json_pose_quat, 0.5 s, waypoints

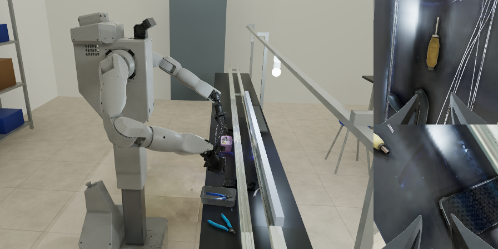R 541 -256 60, 39 42 -82, 85 -51 14, 34. L 568 417 69, 26 -27 -93, -96 -13 -24, 37. Base. Head 0 57. Camera 489 -1790 880, -8 94 -34, 100 8 0
{"right": {"position": [0.541, -0.256, 0.060], "rotation": [0.085, -0.819, -0.487, -0.291], "gripper": 0.034}, "left": {"position": [0.568, 0.417, 0.069], "rotation": [0.013, 0.725, -0.661, 0.193], "gripper": 0.037}, "base": [0.000, 0.000, 0.000], "head": [0.000, 1.001]}

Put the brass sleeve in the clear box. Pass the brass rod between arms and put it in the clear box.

{"right": {"position": [0.532, -0.200, 0.056], "rotation": [0.119, -0.737, -0.624, -0.230], "gripper": 0.037}, "left": {"position": [0.573, 0.395, 0.061], "rotation": [-0.014, 0.705, -0.683, 0.189], "gripper": 0.038}}
